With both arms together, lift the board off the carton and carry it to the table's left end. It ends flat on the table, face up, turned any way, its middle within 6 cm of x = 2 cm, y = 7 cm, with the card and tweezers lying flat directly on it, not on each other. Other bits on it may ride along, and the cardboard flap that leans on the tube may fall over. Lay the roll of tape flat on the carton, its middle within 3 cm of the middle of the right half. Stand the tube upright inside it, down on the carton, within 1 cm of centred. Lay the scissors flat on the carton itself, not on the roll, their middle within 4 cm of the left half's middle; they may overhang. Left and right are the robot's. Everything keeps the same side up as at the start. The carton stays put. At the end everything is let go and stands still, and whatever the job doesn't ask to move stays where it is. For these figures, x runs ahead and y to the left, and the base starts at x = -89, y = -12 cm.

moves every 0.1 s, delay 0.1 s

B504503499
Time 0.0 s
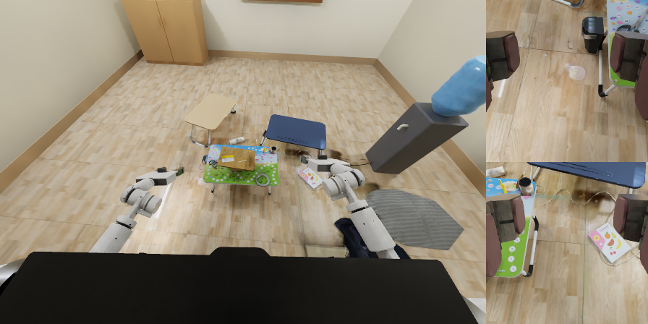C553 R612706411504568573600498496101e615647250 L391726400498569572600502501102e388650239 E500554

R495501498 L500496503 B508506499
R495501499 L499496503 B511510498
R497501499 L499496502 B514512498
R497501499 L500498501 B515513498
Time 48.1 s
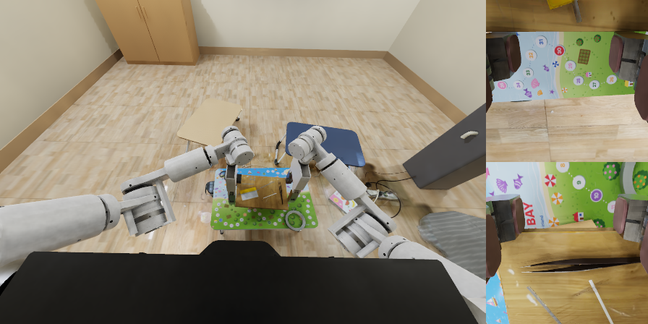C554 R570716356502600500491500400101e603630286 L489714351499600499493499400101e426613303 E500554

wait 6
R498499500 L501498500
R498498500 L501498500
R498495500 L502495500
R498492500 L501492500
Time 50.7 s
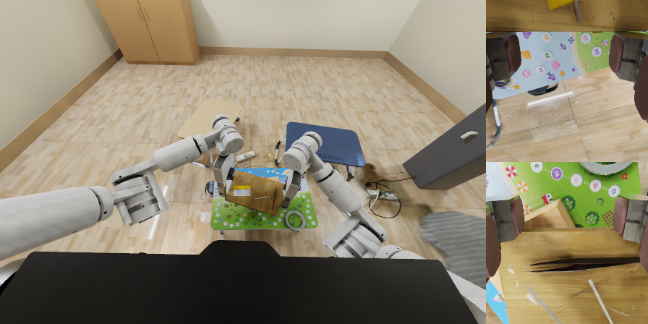C554 R559710341502600500464501407101e597634279 L480707358499600499466499406101e418608309 E500554

R489499490500505500500 L496500504500506500500
R488499490500506501500 L496499505500506500500
R488499489500506501500 L496499505501505500500
R488499489500505500500 L496500504500505500500e499503498
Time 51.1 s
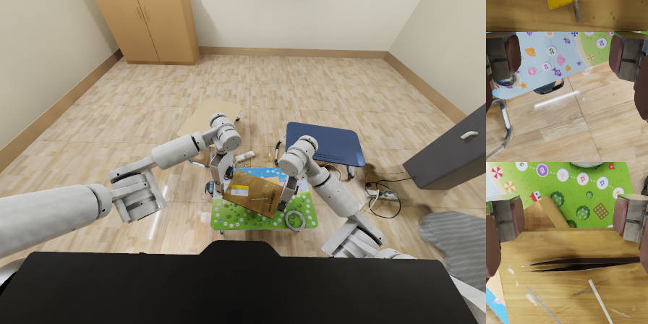C554 R555710337502600500457501410101e595636277 L478707360499600500458499409101e417608309 E500554

R488499490500506500500e500500500 L496500504500506500500
R488499490500506501500e503499500 L497500504500506499500
R489499492500505500500 L497500504500505499500
R488499491500506500500 L497500504500505500500
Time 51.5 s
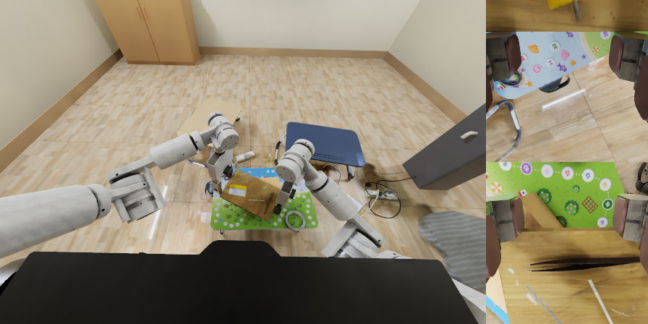C554 R551710333502600499450501414101e594636276 L475707362499600500451499413101e416608310 E500554

R488499490500506501500 L497500504500506500500
R487499490501506501500e500501498 L497500504500506500500
R487499491501506500500e501499501 L497500504500506500500
R489500492500505500500 L498500504500505500500
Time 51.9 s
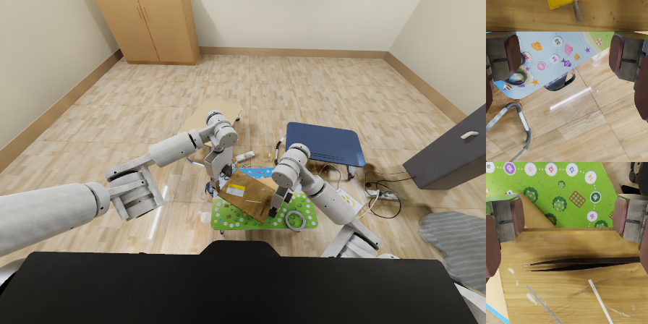C554 R546710328502600500442501418101e592637274 L474707364499600500444499417101e415606311 E500554

R488499492500505501500 L498499504500505499500
R488499492500505501500 L498499503500505499500
R491499495500504500500 L499500502500504500500e503502498
R492499496500503500500e504497506 L500500502500503500500e505501498
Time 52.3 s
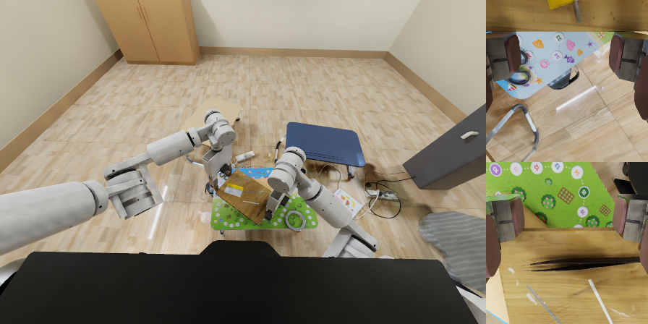C554 R542710325502600499437501422101e590637273 L472707366499600500438499421101e414606311 E500554

R491499495500503500500e506497507 L501500501500503500500
R493498496501503500500 L500500501500503500500
R495499498
R494499498500502501500 L500499500500502499500
